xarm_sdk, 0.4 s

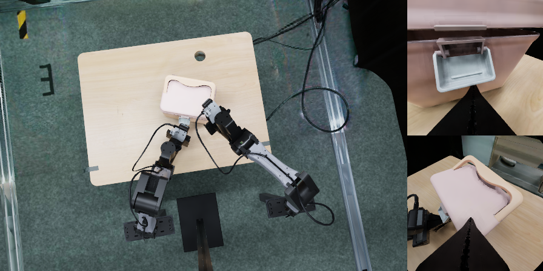R 432 5 170, 66 44 -61, 56 -83 1, 0. L 418 84 53, 79 -55 -27, -57 -82 1, 0. Camera 187 86 1456, 12 -5 -99, -16 -99 3
right.set_servo_cartesian([432.1, 4.7, 169.8, 179.5, -52.8, 34.6])
right.set_gripper_position(0)
left.set_servo_cartesian([418.3, 84.0, 52.5, 178.1, -74.4, -33.2])
left.set_gripper_position(0)

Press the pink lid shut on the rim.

right.set_servo_cartesian([424.0, 2.9, 158.0, 179.7, -51.1, 34.3])
